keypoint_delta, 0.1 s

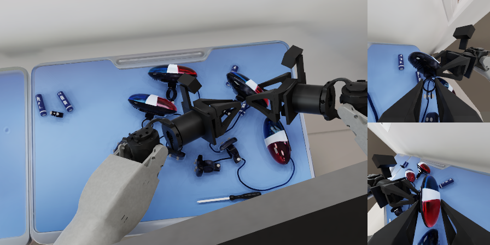R 153 895 347, -82 50 28, 53 50 68, 47. L 102 901 324, 84 23 50, 51 -67 -54, 25. Camera 964, 0 95 30, 100 0 0

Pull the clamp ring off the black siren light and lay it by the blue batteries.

R501499501528526536479480473 L492500491487517514513484486
